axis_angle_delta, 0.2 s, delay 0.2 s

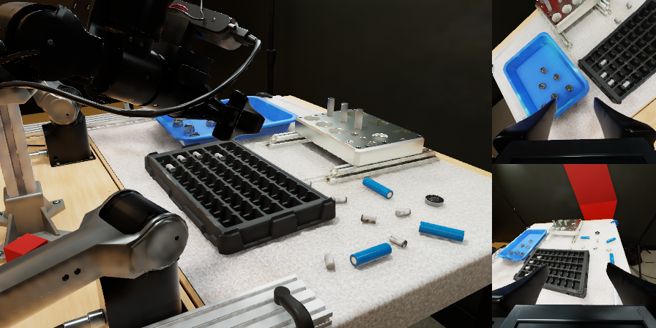R 132 -235 222, 86 27 -44, 23 -96 -14, 100. L 214 216 172, 46 -18 -87, -61 -78 -16, 63. Camera -100 -707 375, 44 80 -40, 87 -48 0

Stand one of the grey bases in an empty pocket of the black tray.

left position: 5.7 1.0 -9.9; rotation: 0.40 0.91 -0.09 25.5; gripper: 4.2
